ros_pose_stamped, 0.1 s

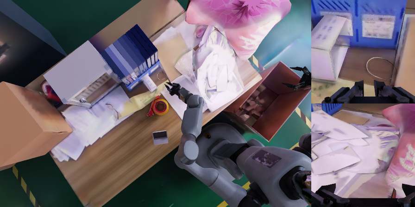R 299 -466 255, 75 31 -58, 39 -92 1, 102. L 727 95 46, 76 12 -64, 16 -99 0, 17. Camera 563 300 1390, 7 -4 -100, -62 -79 -1
right_pose: {position: {x: 0.2994, y: -0.4657, z: 0.2555}, orientation: {x: -0.871, y: -0.178, z: -0.449, w: 0.084}}
right_gripper: {position: 0.1018}
left_pose: {position: {x: 0.7270, y: 0.0951, z: 0.0463}, orientation: {x: -0.902, y: -0.073, z: -0.424, w: 0.035}}
left_gripper: {position: 0.0170}

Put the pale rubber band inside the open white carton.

left_pose: {position: {x: 0.7532, y: 0.1005, z: 0.0326}, orientation: {x: -0.903, y: -0.076, z: -0.422, w: 0.035}}
left_gripper: {position: 0.0178}
